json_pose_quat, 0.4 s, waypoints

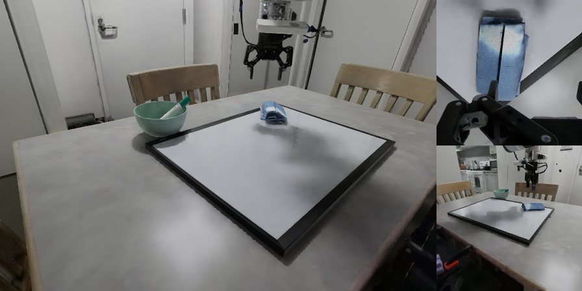R 715 -109 141, 0 -1 -100, 64 77 -1, 88. Camera 199 519 319, 67 -57 -48, -63 -78 5
{"arm": {"position": [0.715, -0.109, 0.141], "rotation": [0.001, 0.340, 0.940, -0.005], "gripper": 0.088}}

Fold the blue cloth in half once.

{"arm": {"position": [0.717, -0.106, 0.139], "rotation": [0.001, 0.335, 0.942, -0.002]}}
